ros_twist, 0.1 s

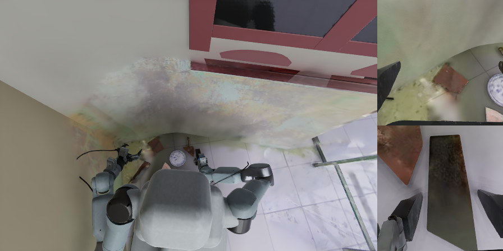R 309 -96 10, 49 12 -87, 24 -97 0, 63. L 287 336 358, 76 -21 -61, -25 -97 2, 101. Camera 71 -17 1433, 34 2 -94, 8 -100 1

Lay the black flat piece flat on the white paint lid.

right_twist: {linear: {x: 0.003, y: 0.007, z: 0.001}, angular: {x: 0.00, y: 0.00, z: 0.00}}
right_gripper: {position: 0.051}
left_twist: {linear: {x: 0.000, y: 0.000, z: 0.000}, angular: {x: 0.00, y: 0.00, z: 0.00}}
left_gripper: {position: 0.101}
